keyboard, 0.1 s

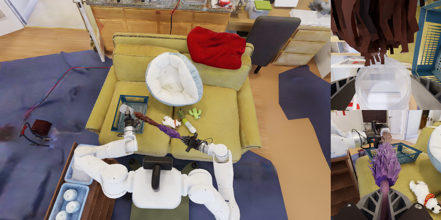R 108 1189 440, -80 37 47, 50 0 86, 5. L -291 1194 677, -14 0 99, 0 100 0, 64. Camera 1403, 0 87 49, 100 0 0

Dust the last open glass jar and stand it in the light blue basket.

R> a6 w3 x5 L> x41
